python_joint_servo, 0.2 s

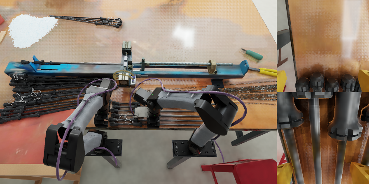R joints 55 91 49 -47 0 -35, 144 -28 17, 0 1 -100, 100 0 0, 69. L joints -12 63 36 -63 -10 -102, 147 227 53, 4 16 -99, 100 1 4, 85. Camera -173 40 854, 50 1 -87, 1 -100 0
right.servo_j([0.952, 1.595, 0.855, -0.825, -0.005, -0.616])
right.gripper.move(0.069)
left.servo_j([-0.210, 1.092, 0.621, -1.099, -0.166, -1.789])
left.gripper.move(0.085)

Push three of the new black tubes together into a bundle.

right.servo_j([0.958, 1.605, 0.852, -0.829, -0.004, -0.610])
left.servo_j([-0.214, 1.093, 0.621, -1.123, -0.169, -1.792])
